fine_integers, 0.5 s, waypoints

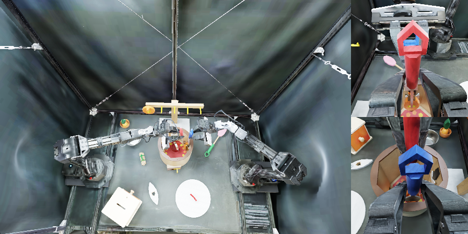R 158 -100 288, -8 85 -52, 100 10 0, 17. L 154 -50 315, 11 -95 -28, -99 -11 -1, 16. Camera -204 -17 1252, 44 0 -90, 3 -100 1
15843,-9990,28834,-15093,-16672,-8433,1729,15373,-4971,31495,15005,-13565,11373,1646

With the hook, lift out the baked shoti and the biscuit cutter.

15595,-9907,32428,-15194,-16682,-8332,0,14799,-3751,32023,14956,-13490,11248,0
